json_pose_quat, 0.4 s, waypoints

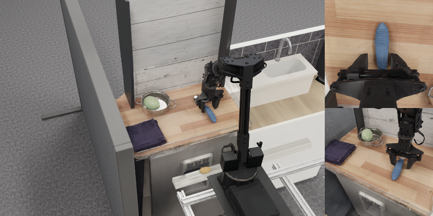R 300 -44 24, 2 -1 -100, -8 100 -1, 42. Camera -561 416 978, 67 -23 -71, -33 -95 0
{"arm": {"position": [0.300, -0.044, 0.024], "rotation": [0.008, -0.038, 0.999, -0.006], "gripper": 0.042}}

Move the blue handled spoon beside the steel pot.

{"arm": {"position": [0.299, -0.041, 0.022], "rotation": [0.005, -0.039, 0.999, -0.004], "gripper": 0.024}}
